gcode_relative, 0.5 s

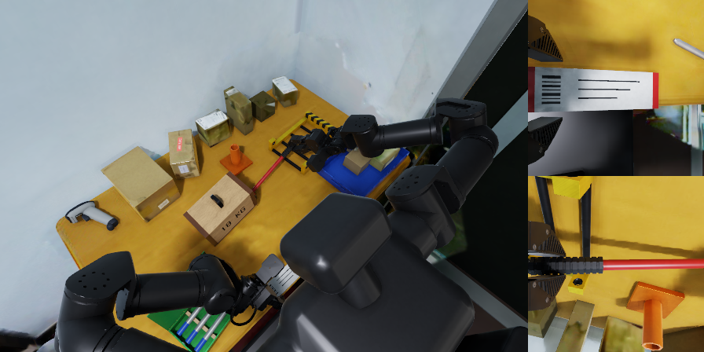R 500 -418 100, 71 7 -70, 67 27 70, 22. L 169 15 20, 0 -37 -93, -100 0 0, 67. Camera 21 188 1002, 41 -38 -83, -68 -73 0

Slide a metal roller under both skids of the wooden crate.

T1 G91 G1 X0.0 Y0.0 Z-0.2 A-0.3 B0.0 C0.0 S0.0
T2 G91 G1 X-0.9 Y1.4 Z45.7 A0.0 B0.3 C0.4 S63.4
